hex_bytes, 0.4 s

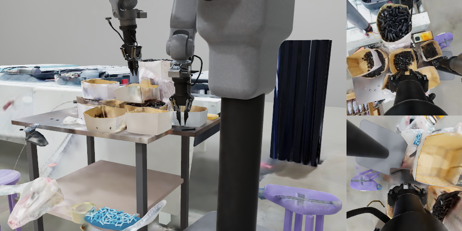R 38 273 1200, 5 99 16, -96 0 27, 17. L -158 85 1294, 10 99 12, 78 0 -63, 16. Camera 285, 0 20 98, 100 0 0

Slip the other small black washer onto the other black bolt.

8048088027FC7FA7FCDF9800800800800800800CD8
